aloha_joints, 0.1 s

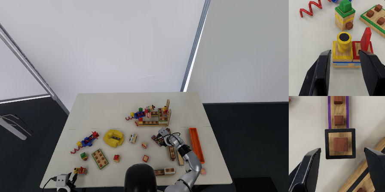R joints -72 -58 53 15 56 61 27, 364 -154 66, 36 32 -88, 66 -75 0, 47. L joints 23 39 58 0 -24 29 -59, 172 406 83, 86 -6 -51, -6 -100 1, 32. Camera -64 -9 1015, 67 -3 -74, -4 -100 0
[0.399, 0.674, 1.012, -0.006, -0.413, 0.505, -1.038, 0.39, -1.250, -1.016, 0.920, 0.261, 0.981, 1.073, 0.468, 0.57]

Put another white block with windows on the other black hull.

[0.399, 0.674, 1.012, -0.006, -0.413, 0.505, -1.038, 0.40, -1.266, -1.079, 0.899, 0.190, 1.015, 1.114, 0.476, 0.58]
